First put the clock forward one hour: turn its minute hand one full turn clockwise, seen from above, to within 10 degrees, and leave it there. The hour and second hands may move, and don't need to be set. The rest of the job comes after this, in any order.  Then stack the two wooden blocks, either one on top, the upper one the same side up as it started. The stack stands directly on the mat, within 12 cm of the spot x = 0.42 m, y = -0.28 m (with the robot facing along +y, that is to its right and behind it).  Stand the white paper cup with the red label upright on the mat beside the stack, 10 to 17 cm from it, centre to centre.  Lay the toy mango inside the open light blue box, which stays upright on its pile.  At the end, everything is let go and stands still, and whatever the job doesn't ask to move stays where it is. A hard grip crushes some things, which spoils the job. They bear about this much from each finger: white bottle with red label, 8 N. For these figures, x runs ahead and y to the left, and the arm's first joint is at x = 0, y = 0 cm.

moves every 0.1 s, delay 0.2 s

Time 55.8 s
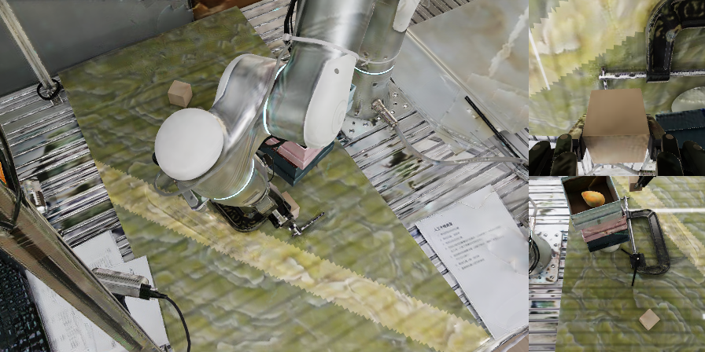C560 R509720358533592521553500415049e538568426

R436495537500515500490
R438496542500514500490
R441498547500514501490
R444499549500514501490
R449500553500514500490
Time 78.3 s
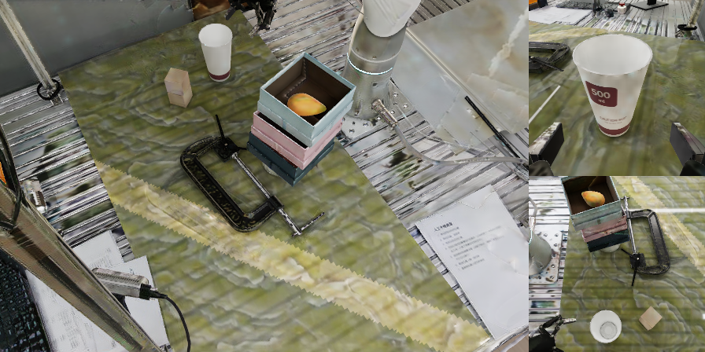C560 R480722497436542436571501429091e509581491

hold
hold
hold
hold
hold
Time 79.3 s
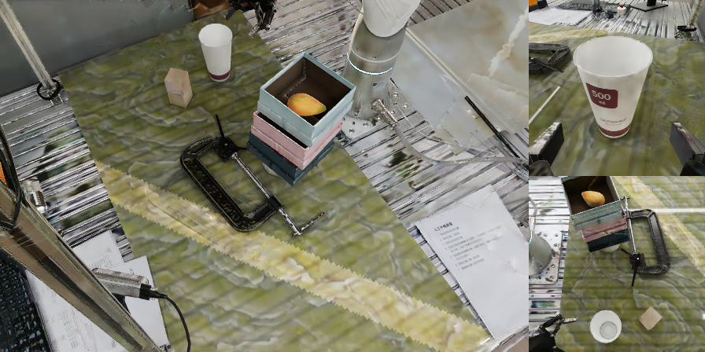C560 R480722497436542436571501429091e510581492

hold
hold
hold
hold
hold
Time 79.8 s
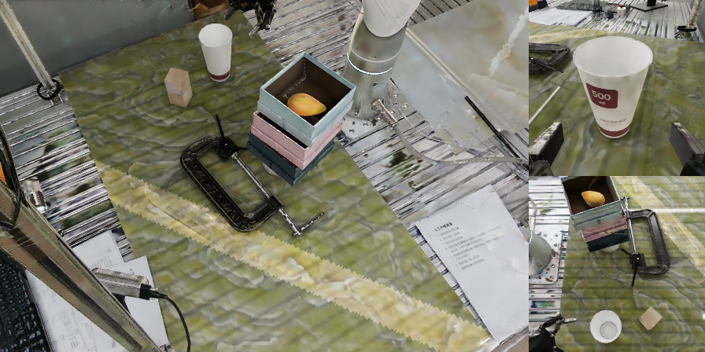C560 R480722497436542436571501429091e510581492

done
